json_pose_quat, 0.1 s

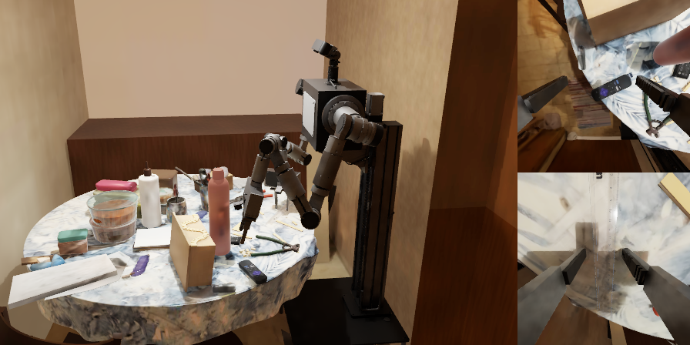R 167 -134 20, -1 1 -100, 86 -51 -1, 49. L 387 407 177, 27 2 -96, -3 -100 -3, 92. Camera 477 1775 892, -10 -93 -34, -99 11 0
{"right": {"position": [0.167, -0.134, 0.020], "rotation": [0.006, -0.870, -0.493, 0.000], "gripper": 0.049}, "left": {"position": [0.387, 0.407, 0.177], "rotation": [0.014, -0.991, 0.017, -0.134], "gripper": 0.092}}

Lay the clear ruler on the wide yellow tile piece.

{"right": {"position": [0.167, -0.135, 0.012], "rotation": [0.006, -0.869, -0.494, -0.001]}, "left": {"position": [0.386, 0.409, 0.176], "rotation": [0.014, -0.991, 0.016, -0.133]}}
